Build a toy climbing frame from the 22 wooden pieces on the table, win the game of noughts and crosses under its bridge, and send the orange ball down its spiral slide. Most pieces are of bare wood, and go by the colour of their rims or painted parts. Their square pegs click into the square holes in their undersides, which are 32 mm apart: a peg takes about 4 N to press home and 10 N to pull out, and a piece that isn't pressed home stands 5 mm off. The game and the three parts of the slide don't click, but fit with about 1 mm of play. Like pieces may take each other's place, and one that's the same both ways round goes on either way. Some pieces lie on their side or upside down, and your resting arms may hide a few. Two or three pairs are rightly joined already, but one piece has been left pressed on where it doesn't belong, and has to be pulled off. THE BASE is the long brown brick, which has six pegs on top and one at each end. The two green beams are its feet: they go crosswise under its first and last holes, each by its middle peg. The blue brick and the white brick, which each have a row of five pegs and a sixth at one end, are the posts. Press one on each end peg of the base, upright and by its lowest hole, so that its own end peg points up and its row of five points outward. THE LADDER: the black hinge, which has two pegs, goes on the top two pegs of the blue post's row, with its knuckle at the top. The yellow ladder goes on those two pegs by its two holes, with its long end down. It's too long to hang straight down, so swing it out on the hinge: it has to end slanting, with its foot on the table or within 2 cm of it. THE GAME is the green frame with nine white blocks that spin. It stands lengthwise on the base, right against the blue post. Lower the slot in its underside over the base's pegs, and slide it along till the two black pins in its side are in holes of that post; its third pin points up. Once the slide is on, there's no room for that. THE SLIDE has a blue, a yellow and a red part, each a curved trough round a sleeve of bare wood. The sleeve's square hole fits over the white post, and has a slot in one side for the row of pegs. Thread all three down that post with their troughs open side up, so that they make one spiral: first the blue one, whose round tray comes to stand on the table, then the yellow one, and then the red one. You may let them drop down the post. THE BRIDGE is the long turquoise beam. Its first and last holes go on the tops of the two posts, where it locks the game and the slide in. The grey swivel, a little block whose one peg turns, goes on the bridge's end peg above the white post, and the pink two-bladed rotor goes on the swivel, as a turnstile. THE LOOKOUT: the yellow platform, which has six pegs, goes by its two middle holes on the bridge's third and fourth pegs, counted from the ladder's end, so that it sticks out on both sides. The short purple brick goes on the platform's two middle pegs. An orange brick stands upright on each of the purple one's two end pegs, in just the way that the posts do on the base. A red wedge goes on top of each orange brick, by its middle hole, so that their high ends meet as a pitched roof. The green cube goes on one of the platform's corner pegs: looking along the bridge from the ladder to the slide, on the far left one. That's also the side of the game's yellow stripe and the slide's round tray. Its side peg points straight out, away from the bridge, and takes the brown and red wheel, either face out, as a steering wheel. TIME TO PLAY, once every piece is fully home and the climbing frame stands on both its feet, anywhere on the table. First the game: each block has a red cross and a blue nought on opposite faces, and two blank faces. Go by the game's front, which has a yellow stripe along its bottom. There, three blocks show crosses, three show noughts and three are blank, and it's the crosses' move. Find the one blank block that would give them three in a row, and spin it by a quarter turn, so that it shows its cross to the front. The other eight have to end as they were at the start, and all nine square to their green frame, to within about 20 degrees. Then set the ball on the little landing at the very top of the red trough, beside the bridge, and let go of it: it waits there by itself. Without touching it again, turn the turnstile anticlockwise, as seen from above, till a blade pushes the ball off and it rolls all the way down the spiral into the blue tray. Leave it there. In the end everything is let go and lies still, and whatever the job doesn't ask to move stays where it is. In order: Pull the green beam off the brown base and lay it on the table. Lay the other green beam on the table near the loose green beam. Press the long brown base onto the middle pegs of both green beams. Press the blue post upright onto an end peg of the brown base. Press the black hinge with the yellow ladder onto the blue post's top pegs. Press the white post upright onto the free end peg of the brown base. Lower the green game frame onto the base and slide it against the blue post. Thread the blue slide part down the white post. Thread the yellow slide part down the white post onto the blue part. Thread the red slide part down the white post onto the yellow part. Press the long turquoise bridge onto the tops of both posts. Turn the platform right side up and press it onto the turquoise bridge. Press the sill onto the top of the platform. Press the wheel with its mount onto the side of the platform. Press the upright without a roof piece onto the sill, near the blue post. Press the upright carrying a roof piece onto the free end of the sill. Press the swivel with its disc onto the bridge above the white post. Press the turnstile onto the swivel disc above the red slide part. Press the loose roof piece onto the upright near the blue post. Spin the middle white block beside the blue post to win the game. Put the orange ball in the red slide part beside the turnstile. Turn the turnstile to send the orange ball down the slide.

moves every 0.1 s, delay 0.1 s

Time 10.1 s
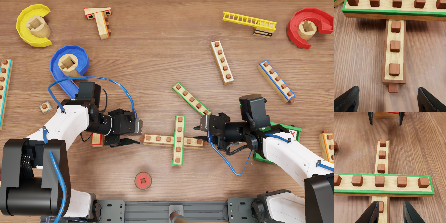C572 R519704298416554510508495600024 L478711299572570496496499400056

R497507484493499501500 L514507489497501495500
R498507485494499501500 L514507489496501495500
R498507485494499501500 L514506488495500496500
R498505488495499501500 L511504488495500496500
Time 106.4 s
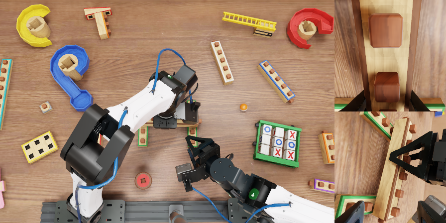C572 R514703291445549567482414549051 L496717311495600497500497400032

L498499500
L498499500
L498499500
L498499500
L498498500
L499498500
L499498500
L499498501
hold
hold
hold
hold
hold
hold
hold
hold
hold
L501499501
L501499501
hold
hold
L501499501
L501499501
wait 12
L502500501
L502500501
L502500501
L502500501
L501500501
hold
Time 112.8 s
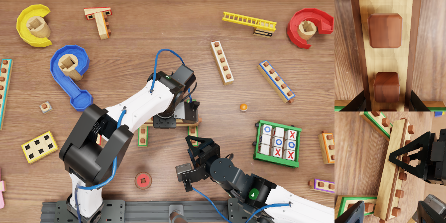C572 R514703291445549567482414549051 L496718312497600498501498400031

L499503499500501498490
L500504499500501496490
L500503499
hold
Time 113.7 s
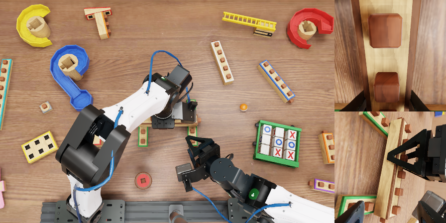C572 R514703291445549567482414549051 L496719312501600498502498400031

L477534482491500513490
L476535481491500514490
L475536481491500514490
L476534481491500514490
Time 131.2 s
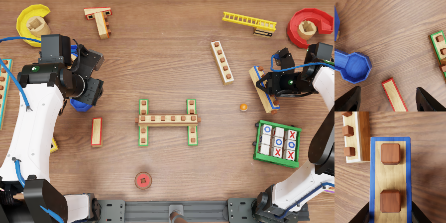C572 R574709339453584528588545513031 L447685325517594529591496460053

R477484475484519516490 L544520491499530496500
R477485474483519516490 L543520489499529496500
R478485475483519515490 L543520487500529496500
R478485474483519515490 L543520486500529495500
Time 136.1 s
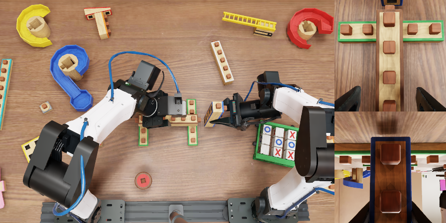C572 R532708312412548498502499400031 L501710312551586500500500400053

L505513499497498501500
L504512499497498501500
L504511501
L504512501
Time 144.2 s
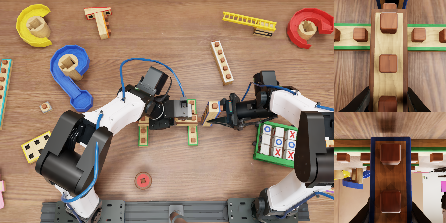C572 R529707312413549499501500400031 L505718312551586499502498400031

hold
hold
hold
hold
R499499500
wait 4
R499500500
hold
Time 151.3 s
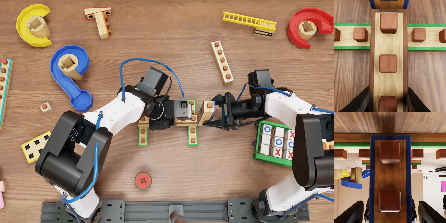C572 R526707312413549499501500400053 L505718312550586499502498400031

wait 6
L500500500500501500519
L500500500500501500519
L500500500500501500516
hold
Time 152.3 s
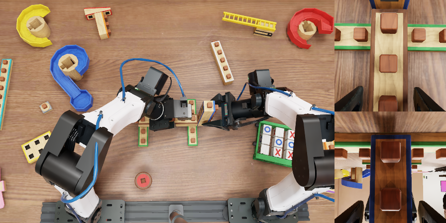C572 R526707312413549499501500400053 L505718312550586499502498400048

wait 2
R510494502 L496486503502501499500
R520488503501501500500 L492472505503501498500
R521486508505501500500 L494467510505502497500
R523487511512498498500 L489460517507499496500
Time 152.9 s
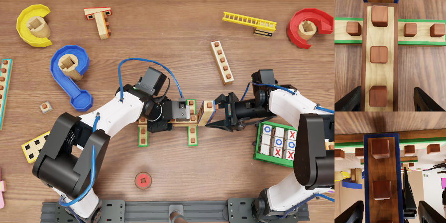C572 R528706311413549497501495400053 L503717310549587497502495400049

R523488510515496496500 L482461516506497497500
R524490510517495494500 L479462513504496498500
R520498509520494492500 L476467518504490500500
R516504507523492490500 L473473523502484501500
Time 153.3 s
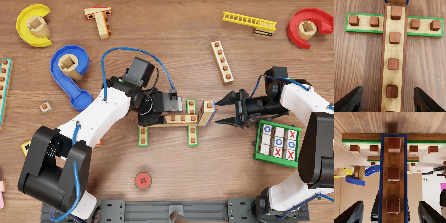C572 R536702313414552500502503400053 L496705313549587501508497400049

R514505508525491489500 L467478524500478503500
R514505508525491488500 L464479525500474503500
R515505508524492487500 L462478523500473503500
R515505508523492487500 L461477521499472503500
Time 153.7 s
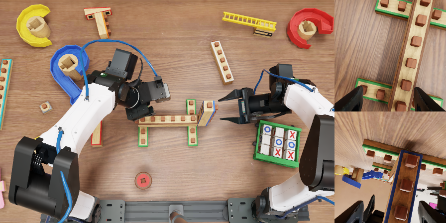C572 R539704317419559506512526404053 L486700318545589510528496404049

R516504508523492486500 L461478519499472503500
R516503509523492486500 L460479518499472503500
R516502509523492485500 L460479515500473503500
R517502510522492485500 L459478514500473503500
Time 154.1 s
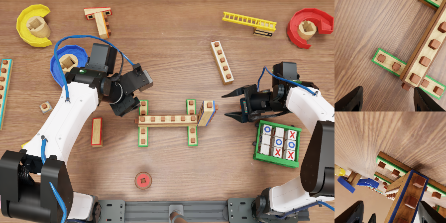C572 R543705321425565513522543412053 L474696321539591516551494414049

R517501511522492485500 L459477512500472503500
R518500512522492484500 L459477510500472503500
R518499512521493484500 L459478508501472503500
R518498512521493483500 L458478506501472503500
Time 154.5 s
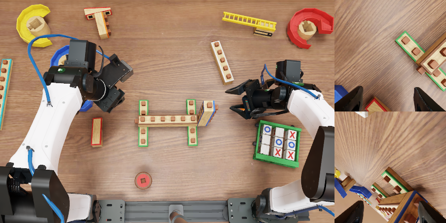C572 R547706326434571525537559428053 L460690323529593523575493434049

R519497512521493483500 L458478503501472502500
R520496512521493482500 L458478502501472502500
R521494513521494481500 L459478500501472503500
R521494514520494481500 L459478498501472503500
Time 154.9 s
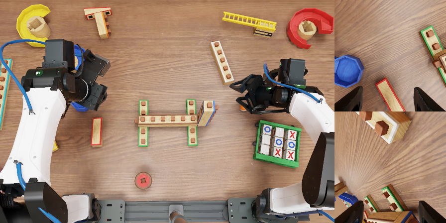C572 R552705332443574536551567446053 L448686322520594528590494457049

R521493515519495481500 L459478496502472503500
R522494516519496480500 L459477494502472503500
R523500516517496480500 L460478492502472503500
R523506516515496479500 L461479491502472503500
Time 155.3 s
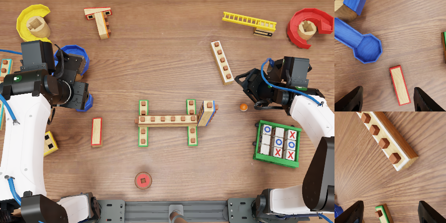C572 R556703338452574547564567461053 L438682320511595530598495480049

R523504522515497479535 L462481488501472503500
R523502527515498478535 L463483486500472502500
R522503531515499478516 L464485485500472502500
R521501536515499477500 L465485484500472503500
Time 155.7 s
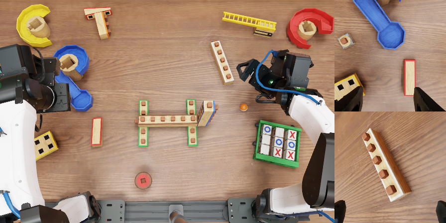C572 R563702348465570562578558478087 L426677314500595530599496511049

R523502539515500476500 L475487490501480503500
R523502542516501476500 L484489497502488503500
R523505542515503476500 L491491500502493503500
R523509540514504476500 L493493501502496502500
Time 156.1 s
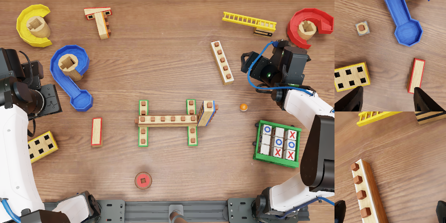C572 R569704360479564574589543487087 L420676310495596528596497528049

R517507528509504482500 L493493501502497502500
R517508527509505482500 L494493501502497502500
R519507532512506481500 L495493501502498502500
R515506526509505485500 L497495501
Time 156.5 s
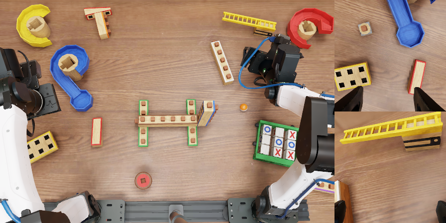C572 R574707371493556582595528489087 L419675311493595529595498530049

R516513522507507484500 L498498500
R517510524510507483500
R514508521508506486500
R514512514506507486500
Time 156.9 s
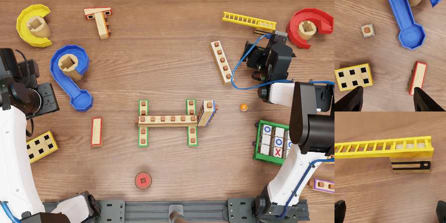C572 R579712378505547588598515487087 L418674311492595530595498531049

R514506514508508487500
R513506514508508487500
R511507509504507490500
R509504509503505493500
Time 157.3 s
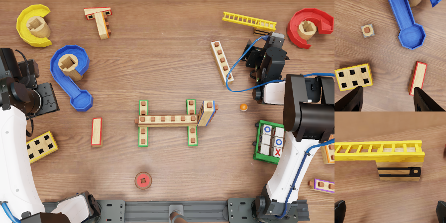C572 R582716382515540590598505482087 L418674311492595530595498531049

R507498511503503495500
R505496512503502497500
R505498511502502498500
R505499511502502498500
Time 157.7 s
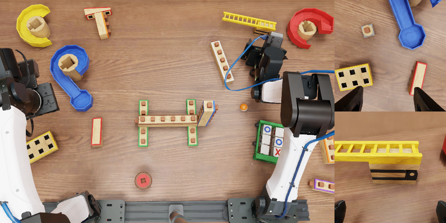C572 R584718385518538591598501480087 L418674311492595530595498531049

R506501510501502499500
R505502507
R504501505
R503500503
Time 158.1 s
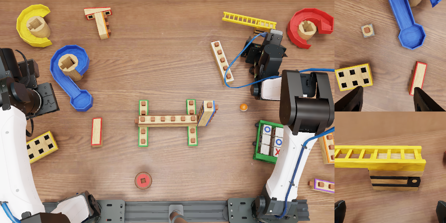C572 R584718387518537591598501480087 L418674311492595530595498531049

R503499502
R503499502
R503499502
R503500502
R502500501
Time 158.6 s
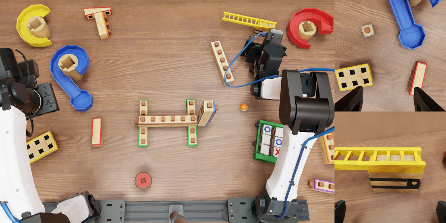C572 R584718388519537591598501479087 L418674311492595530595498531049

hold
hold
hold
hold
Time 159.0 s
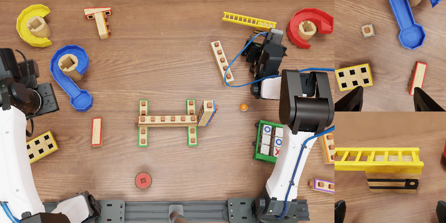C572 R585718388520537591598501479087 L418674311492595530595498531049

hold
R503503509500501499500
R506506516
R505506514
R504506512
R505505512
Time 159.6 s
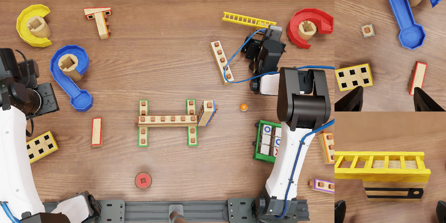C572 R585720392520537591598500478087 L418674311492595530595498531049

R505504512
R505503507
R505502505
R506502505
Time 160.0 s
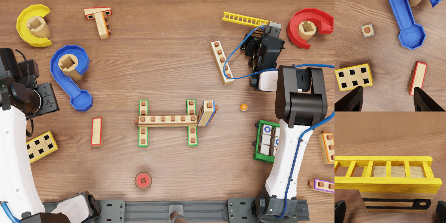C572 R585721396520536591598500478087 L418674311492595530595498531049

R506503507
R506504507
R506504507
R505503504
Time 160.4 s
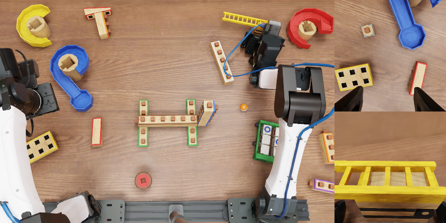C572 R586722398521536591598500478087 L418674311492595530595498531049

R504502502
R504501500
R503501500
R503501500
R503501500
R503501500
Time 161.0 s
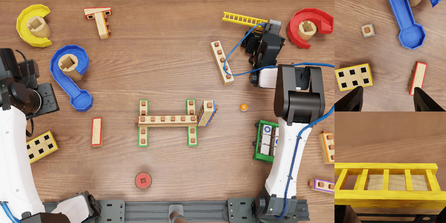C572 R587722399521536591597500478087 L418674311492595530595498531049

hold
hold
hold
hold
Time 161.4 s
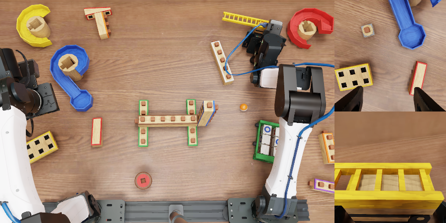C572 R588722399522536591597499477087 L418674311492595530595498531049

R499500500500500500460
R499500500500500501460
R499500500500500501460
R499500500500500500460
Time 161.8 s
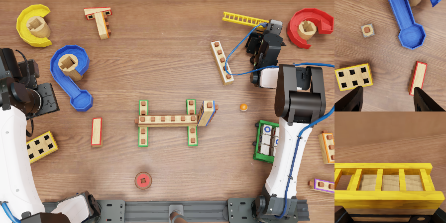C572 R588722399522536591597499477063 L418674311492595530595498531049

R499500500500500500460
R499500500500500500460
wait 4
R499486497
R499472495
R495464486500507501490
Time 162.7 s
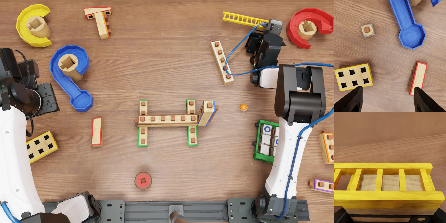C572 R588722399522537590597499477063 L418674311492595530595498531049

R491458479500513502490
R494457472502520501490
R496457468504523501490
R505467461504526501490
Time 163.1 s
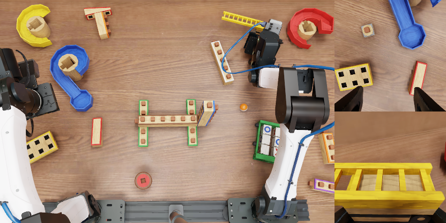C572 R585717393530543585595498468063 L418674311492595530595498531049

R512477456503529502490
R515481452504530501490
R514480450505529500490
R511478464507522500490
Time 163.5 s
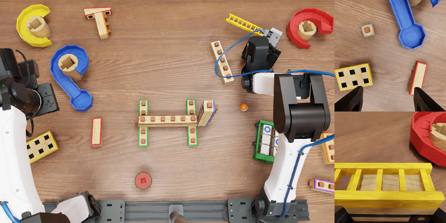C572 R586715382547546576586496449063 L418674311492595530595498531049

R513479464508521500490
R513483460508522499490
R511485463507519499490
R510485462508520498490
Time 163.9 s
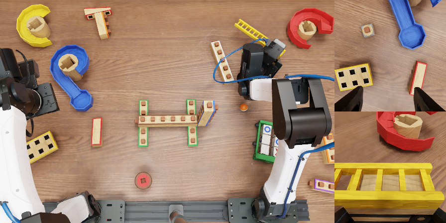C572 R589715369562545564573496432063 L418674311492595530595498531049

R512486459509521498490
R511485462509519498490
R510491469509516497490
R509495476508513497490
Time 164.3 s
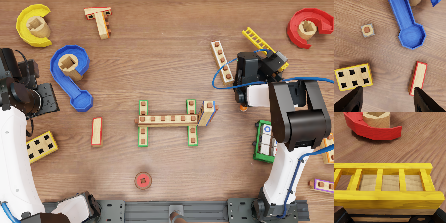C572 R591717359572543554561496421063 L418674311492595530595498531049

R507499479507511497490
R506503481505509497490
R505505483503507497490
R504508486501505498490
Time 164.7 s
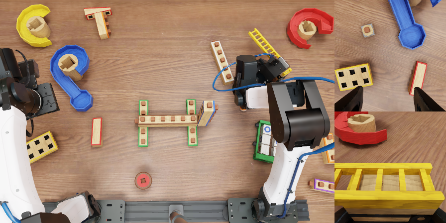C572 R593717356577539550555500416063 L418674311492595530595498531049

R503507489501504498490
R503508491501504498490
R503508492502503498490
R503506493502503498490
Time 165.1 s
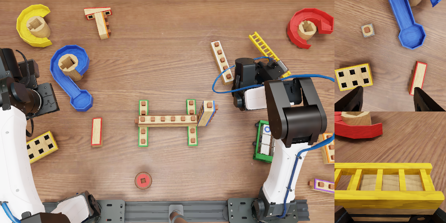C572 R594721355578539549554499416063 L418674311492595530595498531049

R503505493501503498490
R503502493501503498490
R503501493501503498490
R502500493
